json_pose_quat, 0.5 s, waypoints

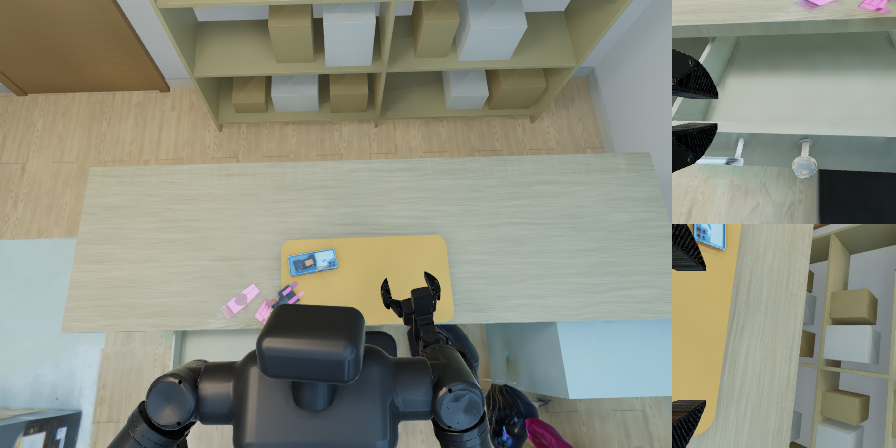R 277 -230 219, 83 11 -55, 15 -99 3, 105. L -81 421 40, 64 1 -77, -77 -1 -64, 22. Camera 46 -44 1406, 31 1 -95, -2 -100 -1
{"right": {"position": [0.277, -0.230, 0.219], "rotation": [0.021, -0.877, -0.074, -0.475], "gripper": 0.105}, "left": {"position": [-0.081, 0.421, 0.040], "rotation": [0.240, -0.669, 0.662, -0.237], "gripper": 0.022}}

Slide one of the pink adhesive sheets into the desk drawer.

{"left": {"position": [0.101, 0.347, 0.047], "rotation": [0.117, -0.727, 0.667, -0.116]}}
